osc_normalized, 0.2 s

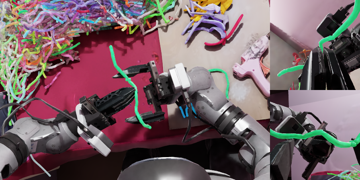R 196 83 205, -13 80 59, 98 21 -6, 78. L 203 69 209, 37 -92 14, -57 -35 -75, 3. Camera 130 -20 940, 11 11 -99, -10 -99 -12

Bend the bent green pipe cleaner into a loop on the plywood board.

[0.000, 0.000, 0.002, -0.001, -0.005, 0.001, -0.99, -0.008, 0.068, -0.078, -0.009, 0.000, -0.001, 1.00]
